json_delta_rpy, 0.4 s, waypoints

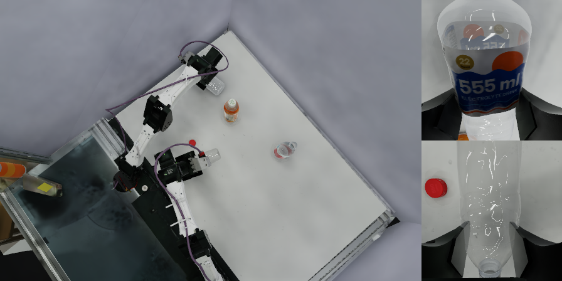R 221 167 61, 59 -7 -81, -30 -95 -14, 52. L 533 429 41, 16 29 -95, 96 17 21, 59. Camera 223 27 1247, 11 14 -98, 77 -63 0

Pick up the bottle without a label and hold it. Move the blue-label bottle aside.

{"right": {"position": {"x": 51.5, "y": -43.7, "z": 78.8}, "rotation": {"roll": 13.3, "pitch": 17.2, "yaw": -7.4}, "grip": 0.11}, "left": {"position": {"x": 40.7, "y": -2.7, "z": 69.1}, "rotation": {"roll": 15.9, "pitch": -13.6, "yaw": -19.5}, "grip": 0.19}}
